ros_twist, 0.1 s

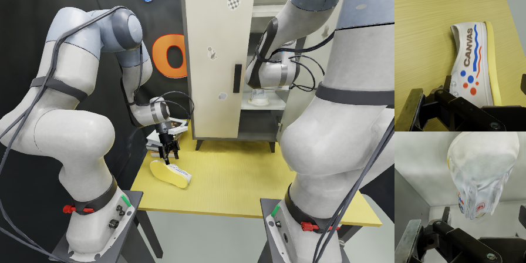R 632 -286 413, 62 -1 -78, 6 100 3, 88. L 360 176 105, -50 -25 -83, -85 32 42, 88. Camera -295 -56 815, 79 11 -60, 10 -99 -5

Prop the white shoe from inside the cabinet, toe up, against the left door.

right_twist: {linear: {x: 0.064, y: -0.005, z: -0.056}, angular: {x: 0.04, y: 0.13, z: 0.06}}
right_gripper: {position: 0.088}
left_twist: {linear: {x: -0.042, y: -0.023, z: -0.069}, angular: {x: 0.00, y: 0.00, z: 0.00}}
left_gripper: {position: 0.088}
